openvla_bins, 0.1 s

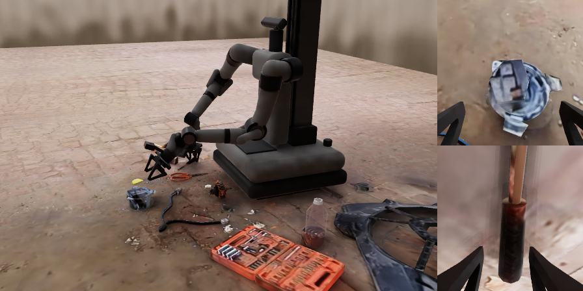R -136 75 2312, 10 86 50, -87 -17 47, 43. L -296 120 1808, -72 70 3, -29 -34 89, 89. Camera 882, 0 -94 -34

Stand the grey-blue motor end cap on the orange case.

126 116 124 125 127 129 126 123 138 131 130 129 132 255
